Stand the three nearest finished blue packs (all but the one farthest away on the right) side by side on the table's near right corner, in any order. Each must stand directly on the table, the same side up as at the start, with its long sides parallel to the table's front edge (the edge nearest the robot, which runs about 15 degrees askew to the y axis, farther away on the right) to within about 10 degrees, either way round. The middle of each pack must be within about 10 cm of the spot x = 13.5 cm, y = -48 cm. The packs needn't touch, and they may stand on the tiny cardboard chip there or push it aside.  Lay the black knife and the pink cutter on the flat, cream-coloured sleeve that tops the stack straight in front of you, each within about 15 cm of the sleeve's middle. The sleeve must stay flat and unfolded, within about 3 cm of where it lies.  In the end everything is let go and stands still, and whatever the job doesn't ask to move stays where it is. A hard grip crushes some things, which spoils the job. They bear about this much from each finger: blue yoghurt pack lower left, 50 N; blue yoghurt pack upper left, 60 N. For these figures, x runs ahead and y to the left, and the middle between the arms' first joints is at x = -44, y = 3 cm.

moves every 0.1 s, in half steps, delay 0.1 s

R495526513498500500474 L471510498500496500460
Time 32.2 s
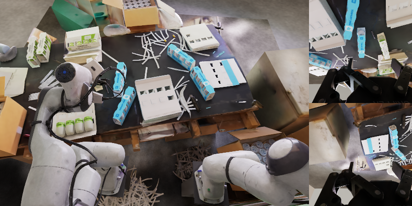C561 R694626364504589545400500509088e615627266 L438690387503586551400499507088e440651235

R489552525498498500474 L442520496498490498460
R479594545494494499475 L394538492495474497460
R471626557489492498492 L359550490493460495474
R463648563485490497500 L334560489491450496489
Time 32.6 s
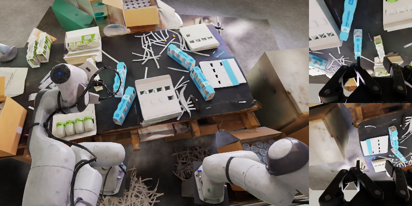C561 R693634369502590543400499507062e615627266 L430693386501587550400502499052e443651236

R458658562485490497500 L324564489489444496500
R458660562485490497500 L323568485487440495500
R460658562485490497500 L324570483487438495500
R458656562483490496500 L327572476486438493500
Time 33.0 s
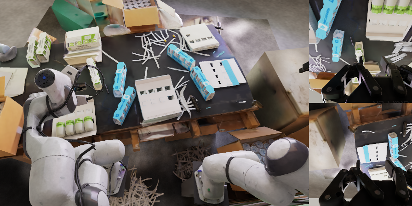C561 R687658380500593536400499501061e614627267 L405703382491589545404505472046e452645242

R457654567483488496500 L326570472486438493500
R453652567482488494500 L326568464484438493500
R451650568482488494500 L326568460485436495500
R447650567483486496500 L328570451485436495500
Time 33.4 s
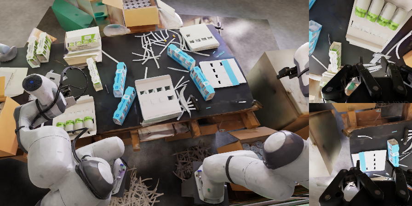C561 R679683391498596527400500495061e614626273 L381714376483592535418507443046e456636255

R443648568483486496500 L331574447485438495500
R437644569483486498500 L333578438484438493500
R431644570484488499500 L336580431482438494500
R429638569484488499500 L341580426482438494500
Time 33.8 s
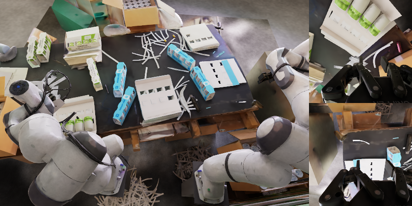C561 R669706400499599517401501488061e612625285 L358726366479595523441506420046e451627272

R427636567485488499500 L346580423483440496500
R437614559490492500500 L367570433485454497500
R444594551494494499500 L387560441489466498500
R466554534 L423536466492480502500
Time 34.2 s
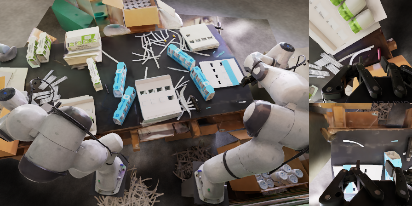C561 R658727409499600509401501483061e608625300 L339738354478597511465502406046e441624287

R482522520 L454514485497488503500
R494500510 L476498503500494502500
R497488507505500505500 L487490507
R497486505503500505500 L489488506
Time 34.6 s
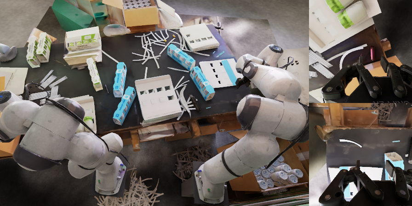C561 R655733412500600507402502482061e605626307 L332743350477597506470499405046e436624294

R498488502 L491490506
R498492498 L493492506
R497496497 L497496505
R497500495
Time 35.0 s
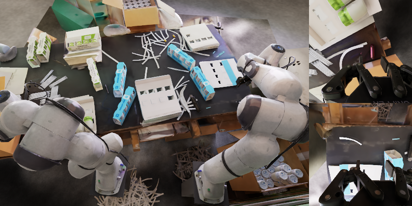C561 R655732413499600509402501482061e605626306 L331741350476597507471500404046e436624294

R497500495
L503500503
hold
hold
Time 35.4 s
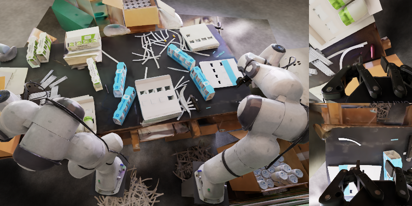C561 R655732412498600508402500482061e605626306 L331741351476597507471500404046e436624294

hold
hold
R474506502 L485516495
R447512503500498498500 L468530493500498498500
R405522504498496498500 L446552487498496500500
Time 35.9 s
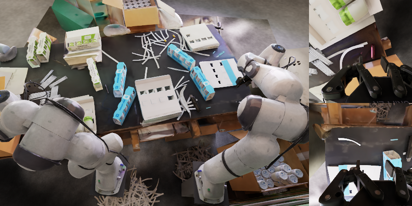C561 R654732412498600508402499481061e605626306 L331742350477597508472501404046e435624295

R370530504496496499500 L427570485496496501500
R347536502495494495500 L421586486496496501500
R341538502496494493500 L420596489494496501500
R340542500496494493500 L425600492494498501500
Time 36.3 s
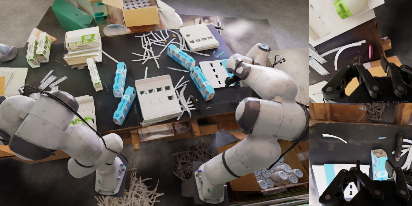C561 R635735414496600505403497478061e603626305 L323750348477597508477503403046e428625303

R344546499498494492500 L429602493493498504500
R352560499498494492500 L437604493495498503500
R361574499498494490500 L446604495494496501500
R379602500496494491500 L458594495
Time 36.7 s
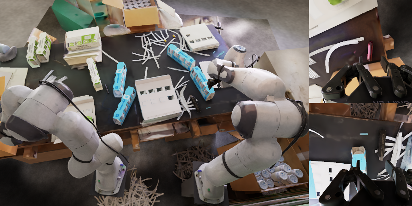C561 R609741415495600503404496473061e599626306 L315763348477597506481501402046e417631317

R395626504496494491500 L464580494
R426648508496498491500 L474552493
R453658510496500493500 L484530493
R480640511498502492500 L490512494
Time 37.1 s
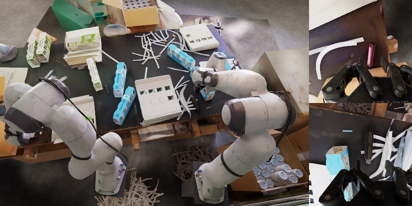C561 R592756414497600500405497469061e593628312 L311774348477597503483499401046e410637325

R498616509499500494500 L494504493
R506574509 L496504493
R506540509 L498504492
R506516511 L500504492
